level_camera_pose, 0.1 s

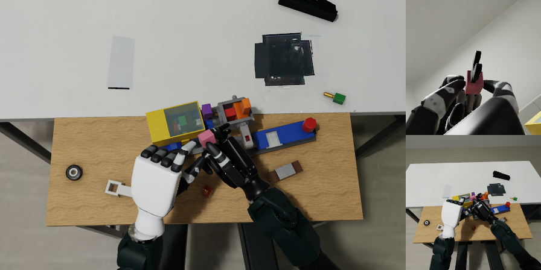R 5 764 225, -65 -73 24, -32 54 78, 19, tips 7 76 187, 23 117 185, 7 87 132, -14 98 127, -34 112 121. L -9 757 201, 72 8 69, -29 -87 40, 37, tips 10 98 185, 0 140 196, 15 94 146, 37 102 140, 57 114 131. Camera 1017, 0 96 29, 100 0 0
R501691306435427524468554578019t500500500i500500500m500500500r500500500l500500500 L498689300572508569471413540037t500500500i500500500m500500500r500500500l500500500

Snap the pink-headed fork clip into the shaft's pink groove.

R502690306435427522468553578000 L498689300572508569471413541041t500501500i500499500
